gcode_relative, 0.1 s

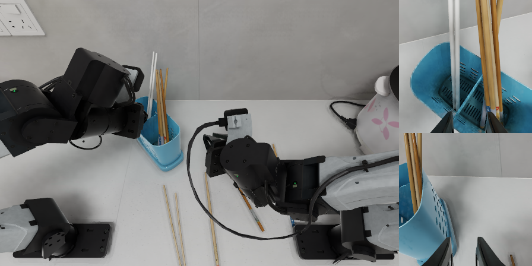R 198 -21 140, 81 45 -38, 37 -89 -27, 22. L 234 146 178, 64 -22 -74, -28 -96 5, 28. Camera -81 1 572, 56 1 -83, 1 -100 -1

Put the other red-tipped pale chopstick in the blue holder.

T1 G91 G1 X0.4 Y-16.6 Z-5.2 A-2.2 B5.0 C-0.3 S23.3
T2 G91 G1 X-15.8 Y-21.5 Z-3.4 A0.1 B5.1 C0.6 S28.2
